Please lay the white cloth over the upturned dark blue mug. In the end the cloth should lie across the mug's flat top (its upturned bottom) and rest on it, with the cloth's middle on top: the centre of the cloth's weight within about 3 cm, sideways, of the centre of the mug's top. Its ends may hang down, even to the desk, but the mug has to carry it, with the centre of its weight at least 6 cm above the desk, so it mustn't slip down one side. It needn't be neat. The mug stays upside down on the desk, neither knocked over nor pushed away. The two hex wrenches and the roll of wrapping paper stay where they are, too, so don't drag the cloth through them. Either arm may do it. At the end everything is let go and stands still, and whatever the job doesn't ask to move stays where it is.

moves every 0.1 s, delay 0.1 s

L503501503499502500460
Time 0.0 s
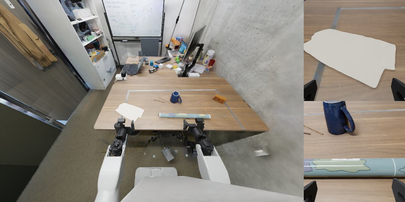C552 R573654325498534594600503501089e569645166 L451655323500536593600500500089e458645164 E500551

R500498502 L507503506497504501460
R500498502 L513505513494507502469
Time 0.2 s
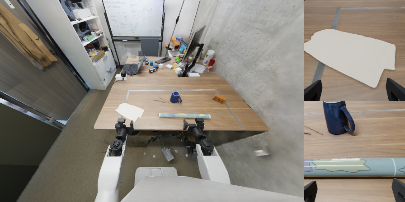C552 R573654325498534594600503501089e569645166 L452656323501538593600500499056e457645165 E500551

R500498502 L518505519493509502489
R500499502 L522506524491512503500
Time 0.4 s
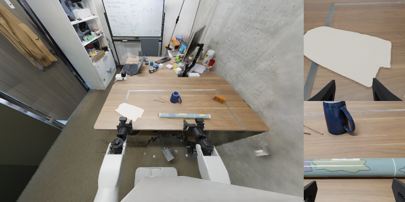C552 R573654325498534594600503501089e569645166 L455657326507543590600500493044e454647169 E500551

L523506526490513503500
L524507528489514504500
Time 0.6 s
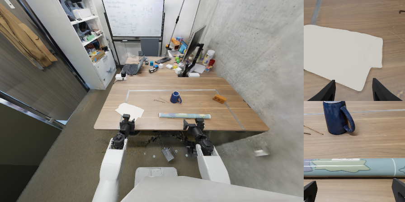C552 R573654325498534594600503501089e569645166 L461660330514550585599500483044e450649177 E500551

L522507529490513504500
L520508526492511503500
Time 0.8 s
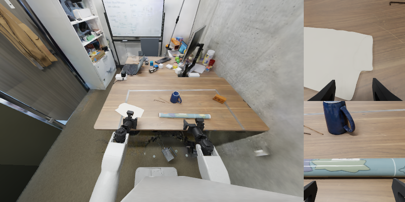C552 R573654325498534594600503501089e569645166 L466662335521557579597500474044e445650185 E500551

L516509523493508503500
L512511517495506502500
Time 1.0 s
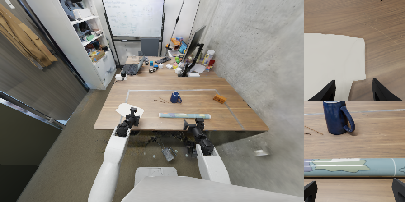C552 R573654325498534594600503501089e569645166 L469663340524561575595501469044e442651193 E500551

L511511514496505501500
L508509511497504501500e488499520
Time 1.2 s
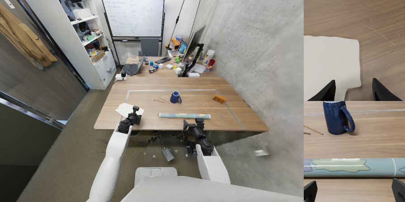C552 R573654325498534594600503501089e569645166 L472665342527563573594500465044e440652197 E500551

L506508509497504502500e487499518
L504506508498503502500
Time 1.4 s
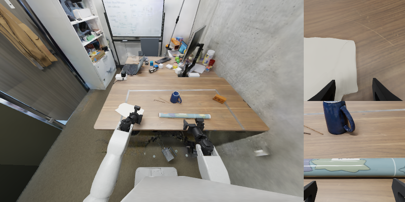C552 R573654325498534594600503501089e569645166 L475667343529565570593499462044e438651200 E500551

L502505508498502502500
L502503505
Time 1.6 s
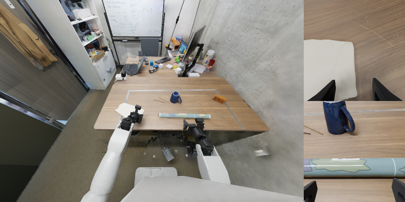C552 R573654325498534594600503501089e569645166 L474668345529566570592500462044e437651202 E500551

L502501502
hold
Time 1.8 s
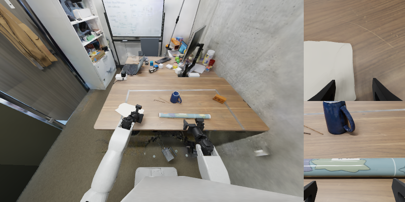C552 R573654325498534594600503501089e569645166 L475668345530566569592499461044e437651203 E500551

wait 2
L498504500
L497506500
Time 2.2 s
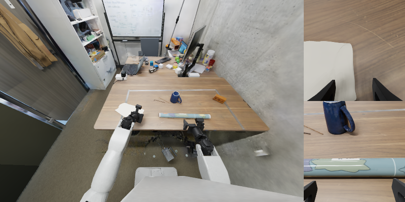C552 R573654325498534594600503501089e569645166 L475669345529566569592500461044e437651203 E500551

L497507500
L498507500
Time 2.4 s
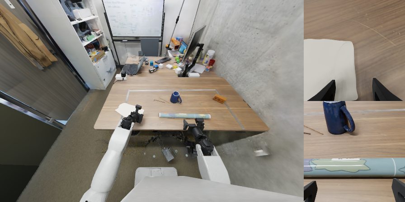C552 R573654325498534594600503501089e569645166 L474670345529567568592500461044e437651203 E500551

L498508500
L498508499500499500500
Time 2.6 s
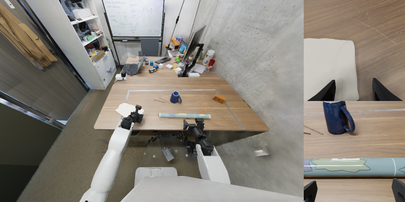C552 R573654325498534594600503501089e569645166 L474671345529567569592500461044e437651203 E500551

L499509499
L500509499e496499498
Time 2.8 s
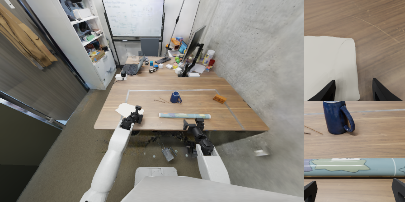C552 R573654325498534594600503501089e569645166 L474673345529567568592500461044e437651202 E500551

L499508500e493498499
L500508499
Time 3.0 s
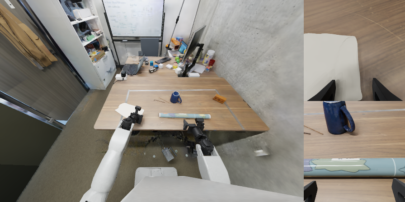C552 R573654325498534594600503501089e569645166 L474674345529567569592499462044e436651202 E500551

L498508500
L499509500
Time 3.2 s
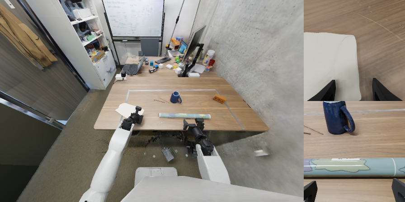C552 R573654325498534594600503501089e569645166 L474674346529566569592500462044e436651202 E500551

L500510499
L500512498
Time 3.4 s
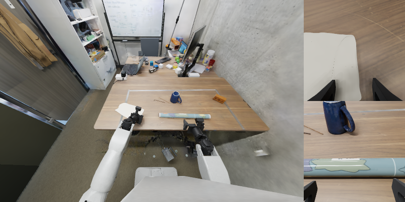C552 R573654325498534594600503501089e569645166 L474675346529565570592500462044e436651202 E500551

L500500500500500500500
L500500500
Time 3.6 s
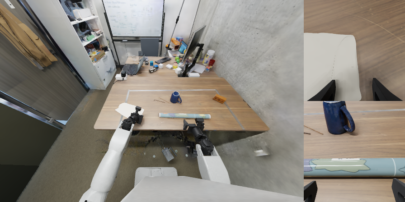C552 R573654325498534594600503501089e569645166 L474675346529564571592500461044e436651202 E500551

L500502499
L500502499
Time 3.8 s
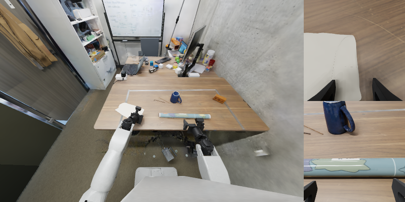C552 R573654325498534594600503501089e569645166 L474674346529565570592500462044e436651202 E500551

L500502499
L500502499500500500460
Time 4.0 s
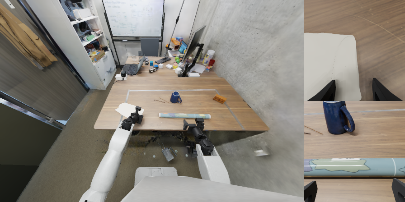C552 R573654325498534594600503501089e569645166 L474674346529565570592500462044e436651202 E500551

L500502499500500500460
L501502499500500500470
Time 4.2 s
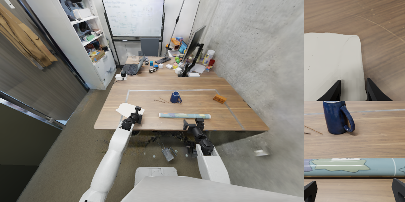C552 R573654325498534594600503501089e569645166 L474674347529564571592500462021e436651202 E500551

L500503499499500500480
L500502499499500500480
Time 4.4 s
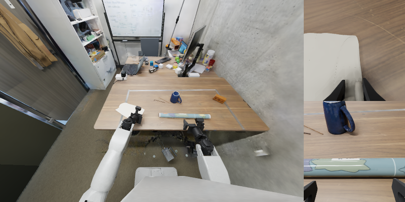C552 R573654325498534594600503501089e569645166 L473674347529565571592500462021e436651202 E500551

L499502499500500500480
hold
hold
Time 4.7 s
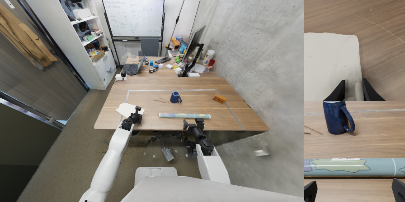C552 R573654325498534594600503501089e569645166 L473674347529564571592500462021e436651202 E500551

hold
hold
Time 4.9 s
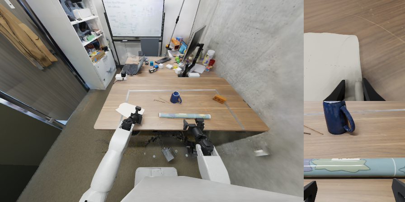C552 R573654325498534594600503501089e569645166 L473675347529564571592500462021e436651202 E500551

L500500500
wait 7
L500496500
L500493500
L500485501
L500478503
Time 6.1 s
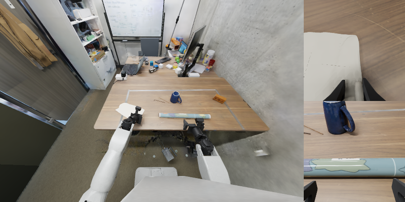C552 R573654325498534594600503501089e569645166 L473674346529566569592500462021e435651202 E500551

L500474506
L500472509503501500490
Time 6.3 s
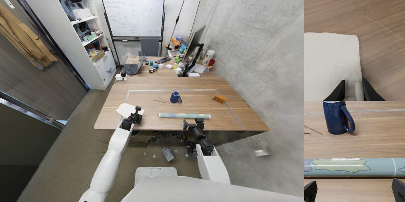C552 R573654325498534594600503501089e569645166 L474672345529567568592499462021e435651203 E500551

L499472512503502500490e488497514
L499473512503502499490e486496515
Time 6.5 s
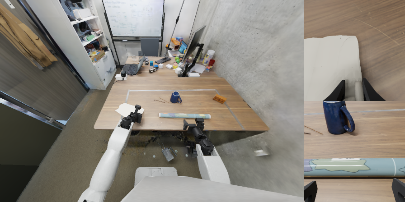C552 R573654325498534594600503501089e569645166 L473669346530567568592499461020e433651205 E500551

L498472513503502500481
L498471513503502500481
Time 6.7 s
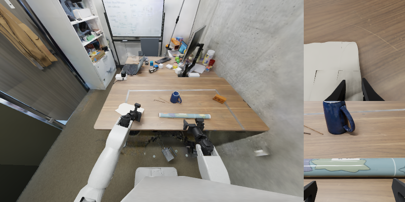C552 R573654325498534594600503501089e569645166 L472666348531567568592499460020e431650208 E500551

L500467515503502500481
L500463516504503500490
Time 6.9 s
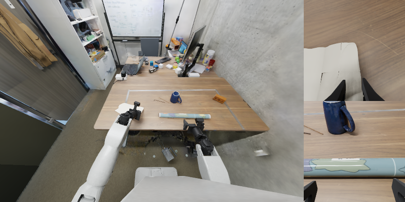C552 R573654325498534594600503501089e569645166 L473662350532567567591497458020e428649211 E500551

L497457519504503501490e444475537
L493454521504503501490
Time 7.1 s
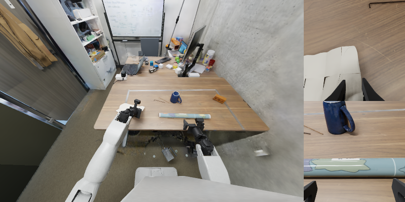C552 R573654325498534594600503501089e569645166 L474657352534566567590497457020e420646216 E500551

L491447525504504501490e433457550
L492440528504505501490e436451554
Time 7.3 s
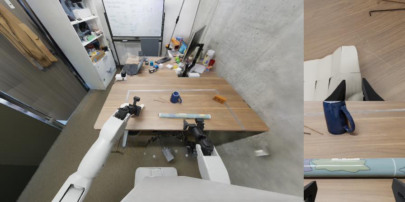C552 R573654325498534594600503501089e569645166 L473651354536566566589497455020e411641222 E500551

L491432531504505501490e440446557
L490426534504505501490e446441558
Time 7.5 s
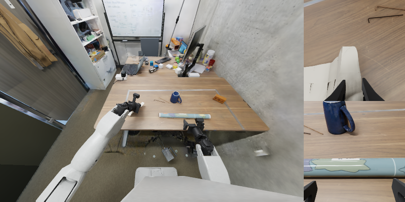C552 R573654325498534594600503501089e569645166 L473645357538567564588497452020e402634229 E500551

L491424535505506501490e452439557
L492423535504506501490e458437555
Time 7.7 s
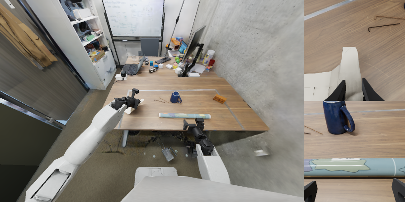C552 R573654325498534594600503501089e569645166 L472636361540566564586497449020e396627237 E500551

L500427535504505501490e468440556
L507430537504504500490e477443557
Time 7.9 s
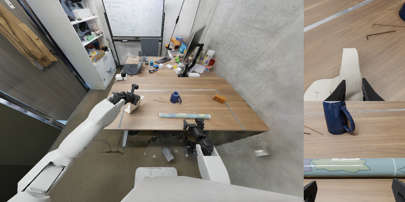C552 R573654325498534594600503501089e569645166 L472629364541566563585498447020e391620243 E500551

L525438539504503500490e493452562
L541444541504502500490e508459566
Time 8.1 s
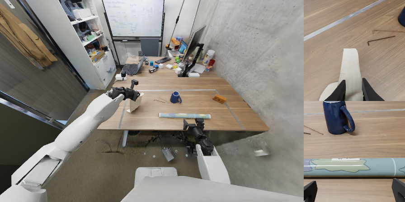C552 R573654325498534594600503501089e569645166 L473624368541566562584499446020e389615249 E500551

L556450543504501500490e523467571
L572454544504502499490e536473575
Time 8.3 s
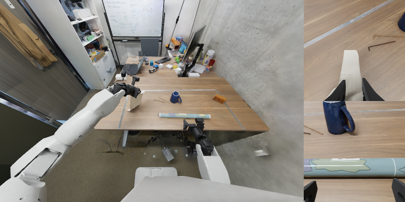C552 R573654325498534594600503501089e569645166 L476620372541567562584499446020e390611255 E500551

L582458545503501499490e547477576
L588459545504501499490e556479575
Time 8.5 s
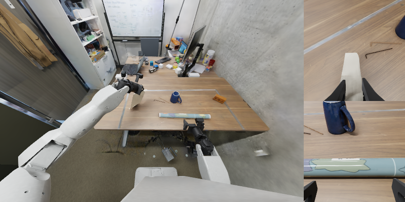C552 R573654325498534594600503501089e569645166 L484618376541567562584499445020e394609263 E500551

L587461543504501499490e558479570
L584464538504501499490e557479563
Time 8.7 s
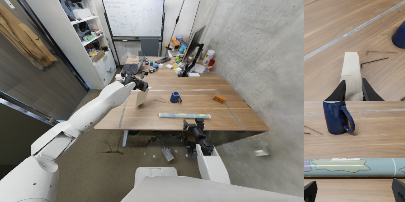C552 R573654325498534594600503501089e569645166 L494615382541567562584499446020e401607272 E500551

L570468531503501499490e547478551
L555471523503501499490e535479539
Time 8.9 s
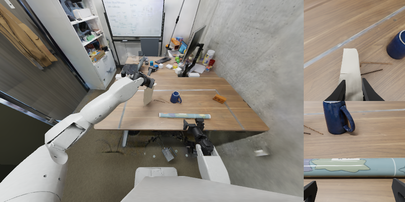C552 R573654325498534594600503501089e569645166 L507612388541567562584499445020e409604281 E500551

L533476515504501498490
L518482510504500498490
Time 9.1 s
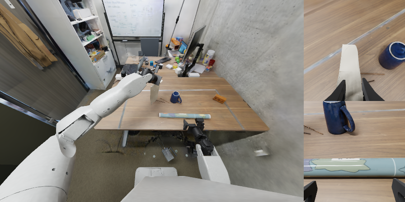C552 R573654325498534594600503501089e569645165 L517608390544566562582499443020e414602287 E500551

L505491506e499487508
L503493503e496488506
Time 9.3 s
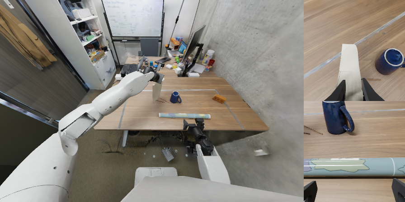C552 R573654325498534594600503501089e569645166 L516609392542565563583499445020e414600288 E500551

L503489501
L500485504
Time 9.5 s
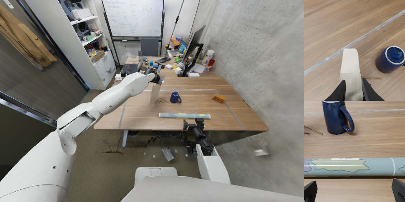C552 R573654325498534594600503501089e569645166 L516610391542566562583499445020e414599288 E500551

L502488502
L503494500
